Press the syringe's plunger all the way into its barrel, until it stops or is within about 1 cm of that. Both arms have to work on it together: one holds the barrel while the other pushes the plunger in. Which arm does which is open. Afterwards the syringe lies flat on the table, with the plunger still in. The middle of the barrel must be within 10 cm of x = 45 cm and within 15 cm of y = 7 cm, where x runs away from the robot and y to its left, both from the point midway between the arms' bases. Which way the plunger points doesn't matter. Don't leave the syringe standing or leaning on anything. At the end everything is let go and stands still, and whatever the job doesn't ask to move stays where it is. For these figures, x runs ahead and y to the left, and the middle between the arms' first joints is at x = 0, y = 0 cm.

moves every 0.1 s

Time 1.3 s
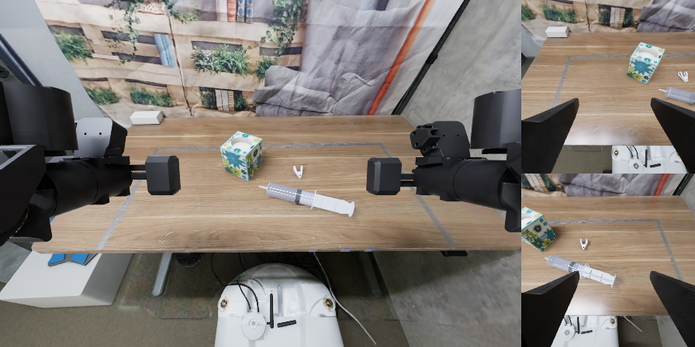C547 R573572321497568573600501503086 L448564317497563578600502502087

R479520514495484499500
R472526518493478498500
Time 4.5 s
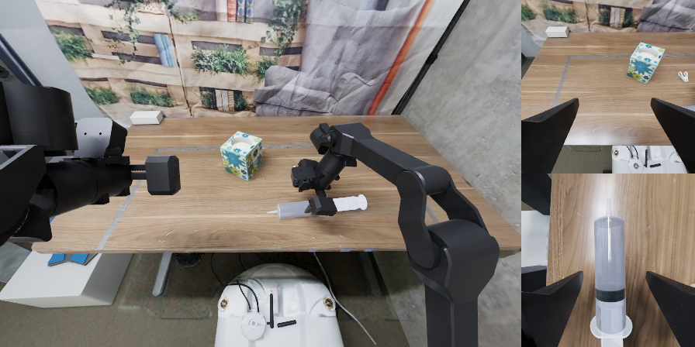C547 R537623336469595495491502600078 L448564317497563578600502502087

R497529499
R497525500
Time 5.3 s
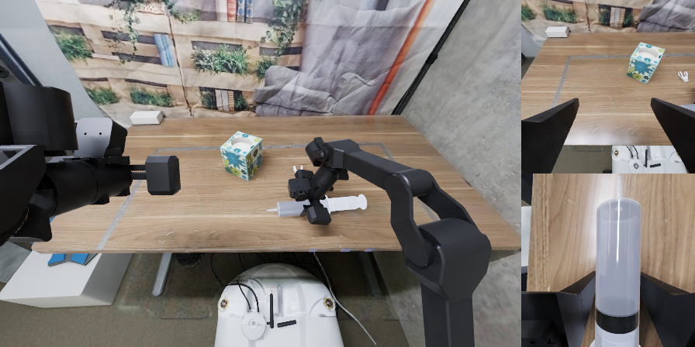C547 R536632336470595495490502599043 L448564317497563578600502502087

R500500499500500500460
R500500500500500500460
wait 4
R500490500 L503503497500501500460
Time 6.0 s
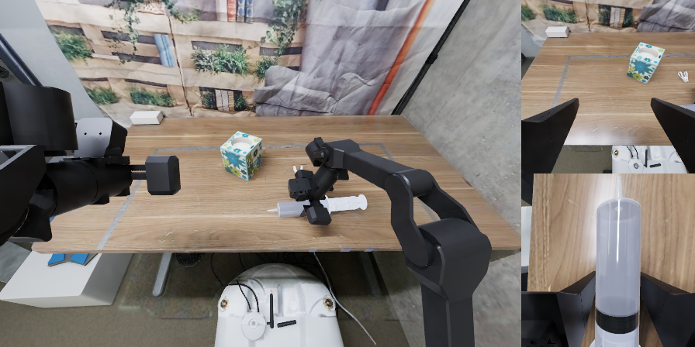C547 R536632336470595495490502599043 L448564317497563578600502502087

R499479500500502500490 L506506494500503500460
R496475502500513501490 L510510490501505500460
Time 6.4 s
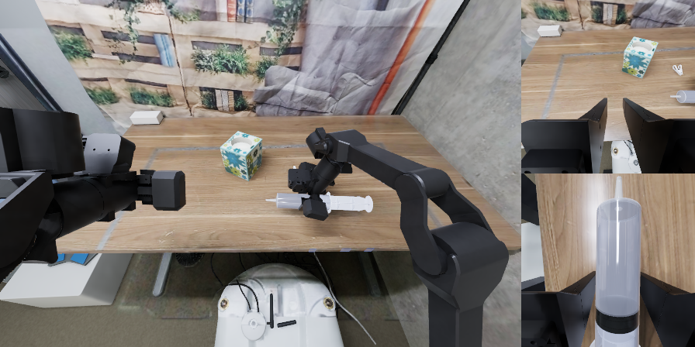C547 R534623336469595501510502599043 L452569313502563578600502496009

R491491502500529501490 L519521480501509500482
R492495502500530501490 L521523478501510499500
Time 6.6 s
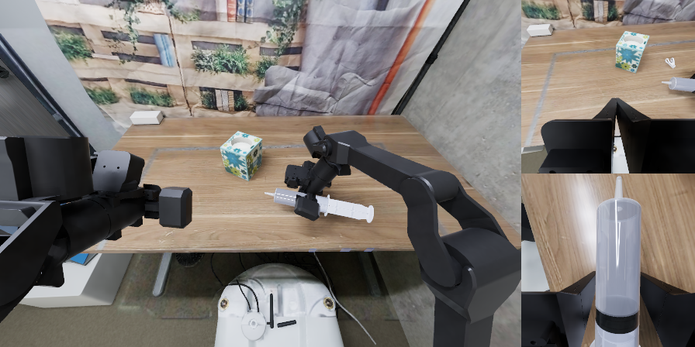C547 R533622337470595506526502597043 L455573310506562578600502491000

R491497502499530501490 L522524478501510499500
R491498502499530501490 L523524477501511500500
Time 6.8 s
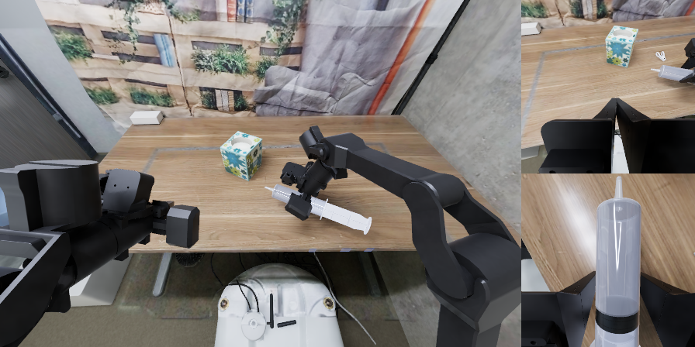C547 R531621337472595512545502589043 L459577305512562578599501484000

R491498502500530500490 L522524477501511500500
R491499502500530500490 L523524477501511500500
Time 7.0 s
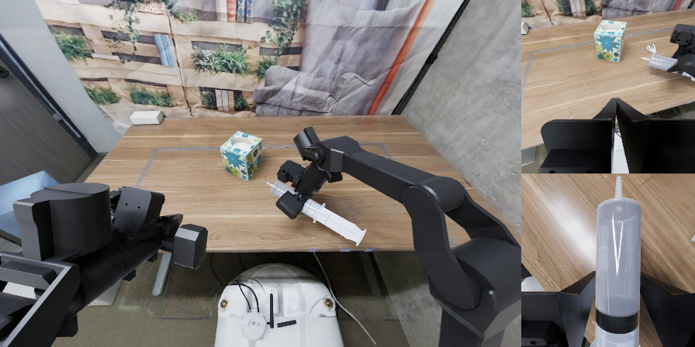C547 R529621337477596519566501575043 L465583300519561577597502474000

R491500502500530501490 L523524477501510499500
R492499502500530501490 L523525476501510499500
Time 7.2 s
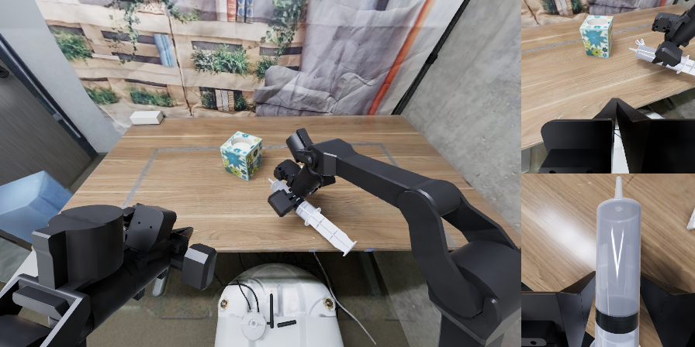C547 R527621338481596522577501564043 L469587296524561576595502468000

R492500502500531501490 L522524477501510499500
R492499502500531501490 L521524479501510500500
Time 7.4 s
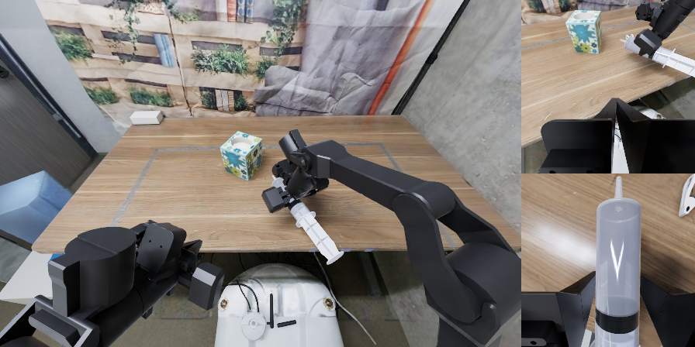C547 R526621338488596527591500541043 L474593290531560574592501460000

R492500502499530501490 L521524481501509500500
R491500503500530501490 L519524484500508499500
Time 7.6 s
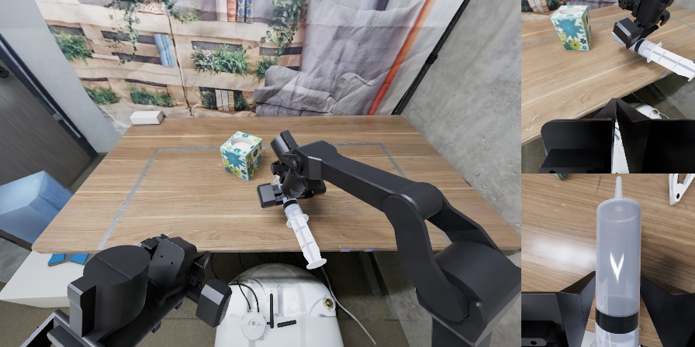C547 R524621338494596528598500521043 L478598287535560572589502455000

R491501502500530501490 L519524487500508499500
R491503502500530501490 L517524490501507499500
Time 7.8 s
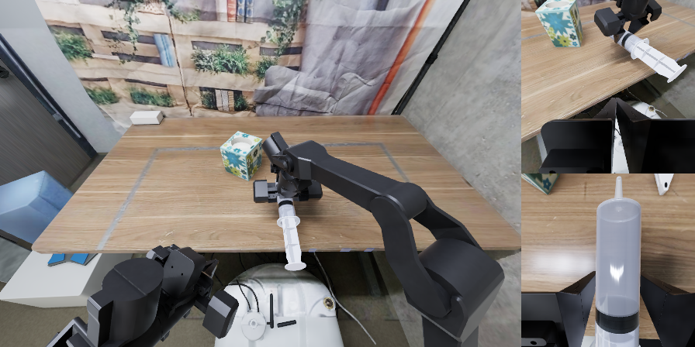C547 R522621339499596530600500505043 L481602285539560570587501451000

R492505502499530501490 L517523492501506499500
R493508502499528501490 L514522495500505499500
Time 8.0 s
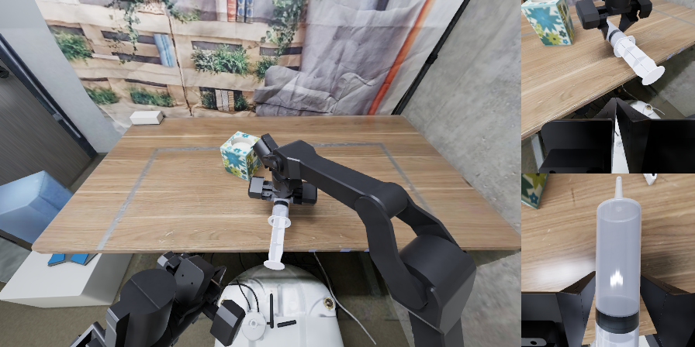C547 R520623339506596529598499480043 L485608283543559569584501447000

R493511502500526501490 L514522497500505500500
R495518501500517500490 L512521499501504500500
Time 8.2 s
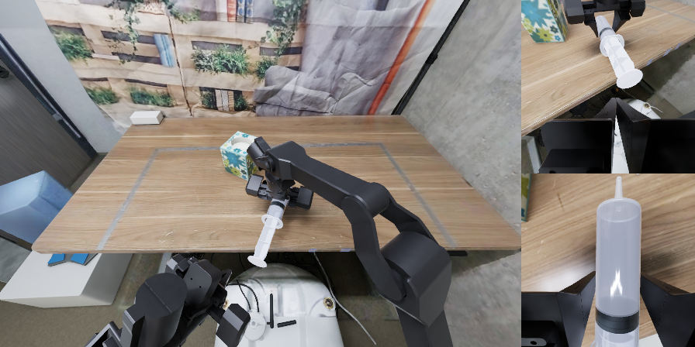C547 R519625339511596527593499464043 L488612282545559567583501444000

R497523501500509500490 L511520499501504500500
R499521500 L508515501
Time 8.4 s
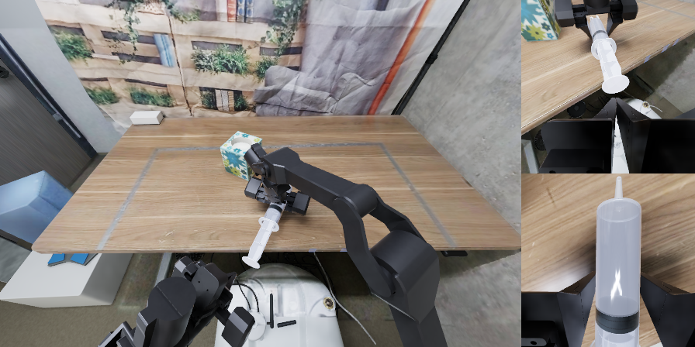C547 R519630339513596527592499460043 L490616282547558567581501442000

R500514501 L507511501
R500506501 L503505501
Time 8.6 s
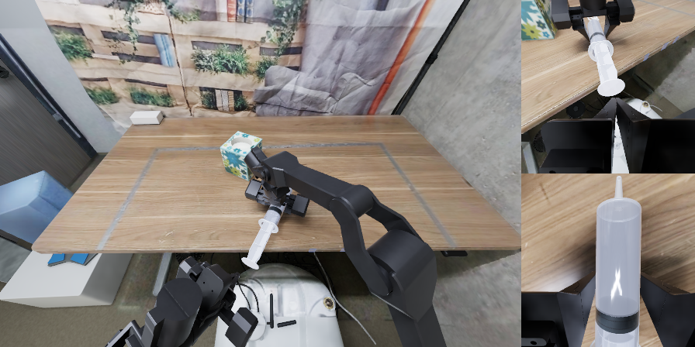C547 R519632339513595527591499459043 L491617283547558566581501441000

L501502500
hold
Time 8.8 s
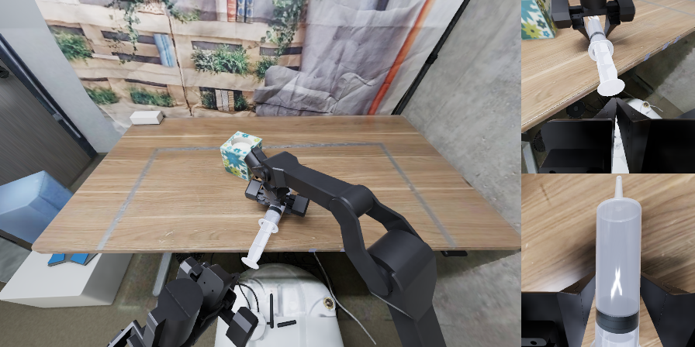C547 R518632340513595527591499459043 L491618283547558566581501441000

hold
hold
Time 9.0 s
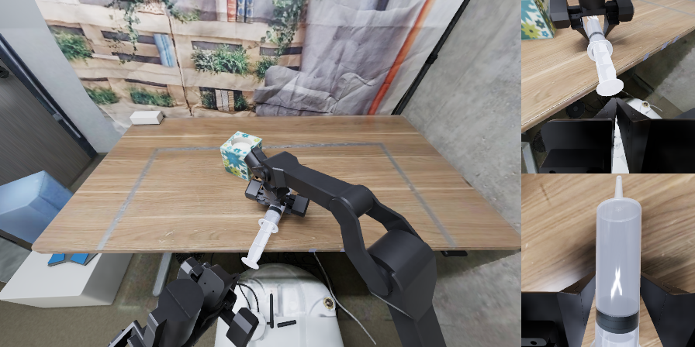C547 R518632340513595527591499459043 L491618283547558566581501441000

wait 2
L502508504500501499500
L506517507
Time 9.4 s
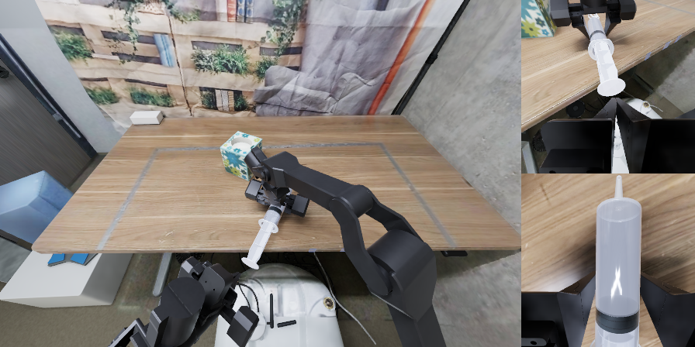C547 R518632340513595527591499459043 L491619283547558566581501442000

L508524512
L511527515
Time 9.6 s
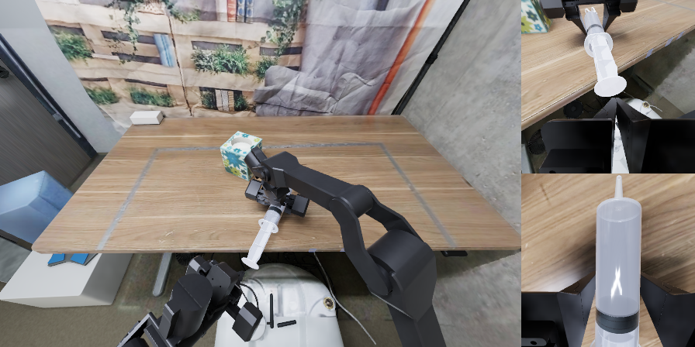C547 R518632340513595527591499459043 L494625286548558566581500441000

L511518520
L512509521
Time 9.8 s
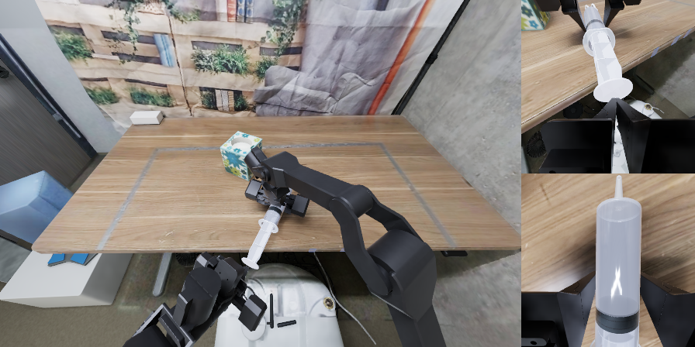C547 R518632340513595527591499459043 L496628290548558566581500441000

L511502523
L511500523
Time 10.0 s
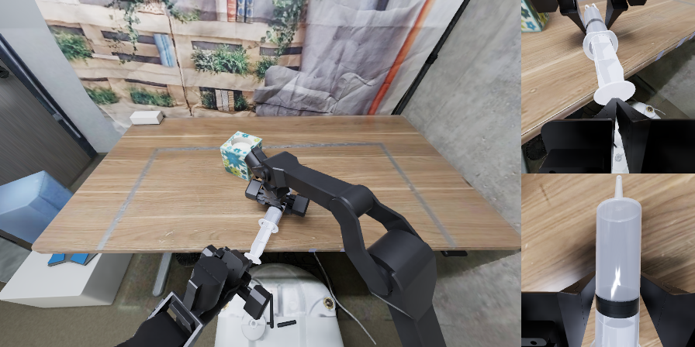C547 R519632340513595527591499459043 L498629295548558566581500441000

L512499523
L511500523
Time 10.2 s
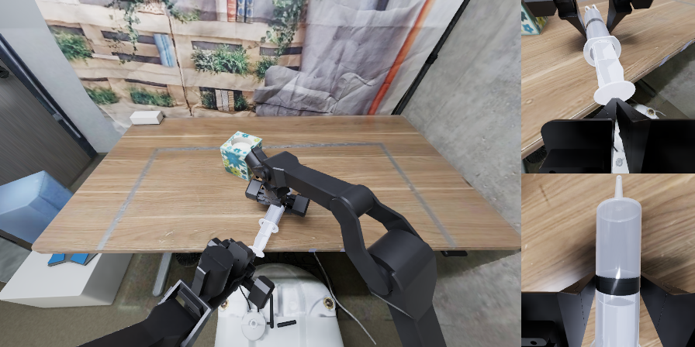C547 R519632340513595527591499459043 L500629300548558566581500441000

L511500522
L511499523
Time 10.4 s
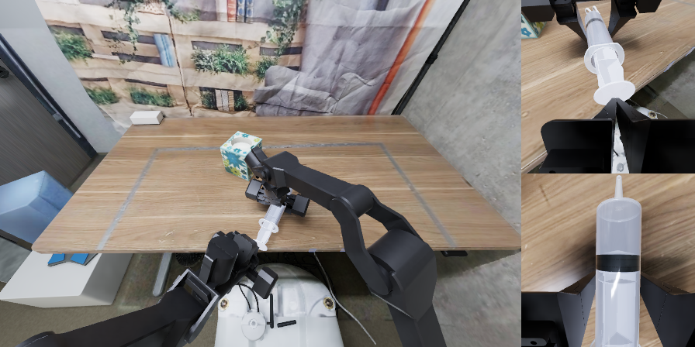C547 R519632340513595527591499459043 L502629303548558566581500441000

L511499522
L510499521
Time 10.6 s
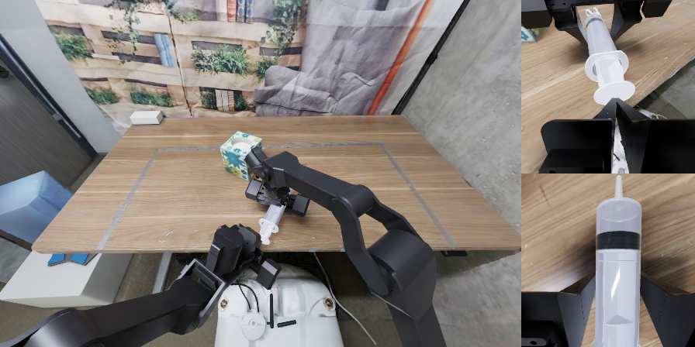C547 R519632340513595527591499459043 L504629307548559566581500441000

L508499516
L506500512
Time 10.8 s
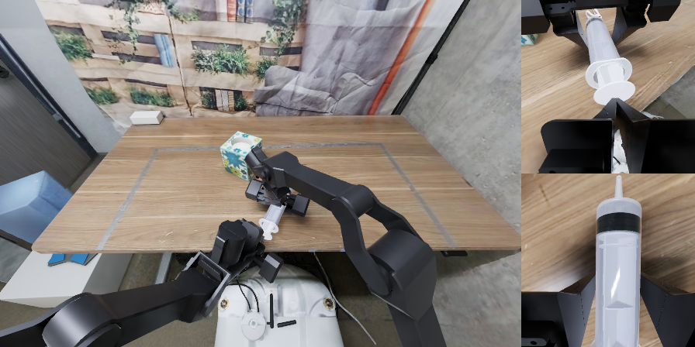C547 R519632340513595527591499459043 L506629311547559566581500441000

L505500510
L505499510
